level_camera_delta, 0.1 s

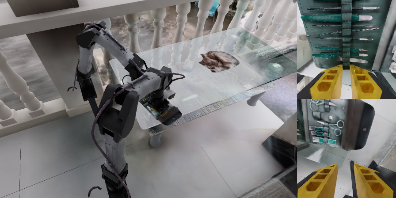R 47 692 516, 8 99 9, 75 0 -66, 29. L -57 774 671, 2 100 8, 65 5 -76, 12. Camera 791, 0 76 65, 100 0 0

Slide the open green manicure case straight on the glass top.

R500500500500500500499 L501500501497500500512
